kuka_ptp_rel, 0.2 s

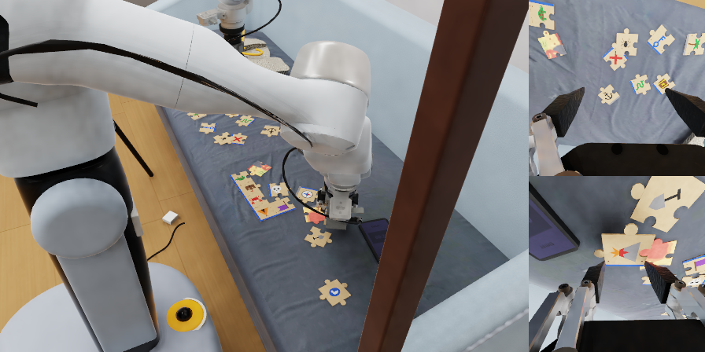R joints 8 72 -97 58 -96 17 7, 551 -25 39, 25 38 -89, -84 54 -1, 50. L joints -46 -52 138 -75 27 -35 7, 464 435 181, 0 0 -100, -19 98 0, 97. Camera 81 -682 823, 30 70 -64, 92 -40 -1

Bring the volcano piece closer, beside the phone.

R: PTP_REL {A1 -1.74, A2 1.82, A3 1.63, A4 -3.69, A5 1.93, A6 0.49, A7 -0.98}
R: GRIP(39.3)
